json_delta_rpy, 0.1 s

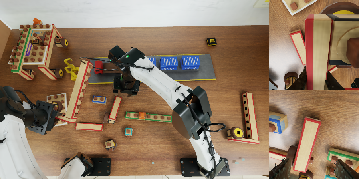R 303 98 103, -18 26 -95, -2 -97 -26, 53. L 187 337 176, 24 -18 -95, 92 -27 29, 15. Camera 60 36 785, 36 1 -93, 0 -100 -1

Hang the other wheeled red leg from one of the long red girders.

{"right": {"position": {"x": 0.6, "y": 2.3, "z": -2.9}, "rotation": {"roll": -0.8, "pitch": 1.6, "yaw": -2.0}}, "left": {"grip": 0.00}}
